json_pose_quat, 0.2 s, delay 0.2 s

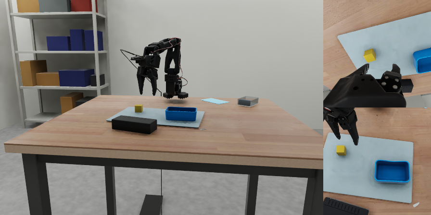R 203 -91 76, 30 -14 -95, 38 92 -2, 44. Camera 1065 68 226, -97 -12 -23, -12 99 0
{"arm": {"position": [0.203, -0.091, 0.076], "rotation": [0.161, 0.190, 0.968, -0.040], "gripper": 0.044}}

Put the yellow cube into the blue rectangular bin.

{"arm": {"position": [0.208, -0.105, 0.068], "rotation": [0.127, 0.116, 0.984, -0.047]}}
